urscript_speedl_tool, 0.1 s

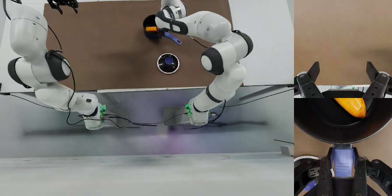R 137 1022 719, 2 100 -3, 69 0 73, 39. L -466 808 700, 2 100 -7, 100 -2 5, 87. Camera 1137, 0 98 21, 100 0 0

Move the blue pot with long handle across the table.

speedl(in_tool([-0.078, 0.102, -0.001, 0.00, 0.00, -0.72]), a=5) # right
rq_move(255) # right
speedl(in_tool([0.000, 0.000, 0.000, 0.00, 0.00, 0.00]), a=5) # left
rq_move(1) # left
